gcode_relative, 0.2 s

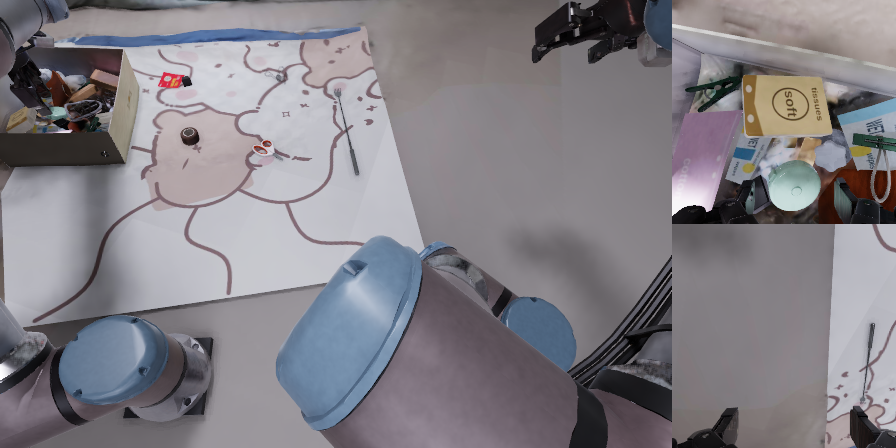R 379 -366 421, 47 2 -88, 0 100 2, 88. L 636 688 118, -1 0 -100, 94 34 -1, 66. Camera -103 20 741, 51 -6 -86, -5 -100 4

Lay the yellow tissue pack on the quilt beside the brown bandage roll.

T2 G91 G1 X-8.2 Y19.2 Z13.0 A3.9 B6.3 C-0.2 S66.4
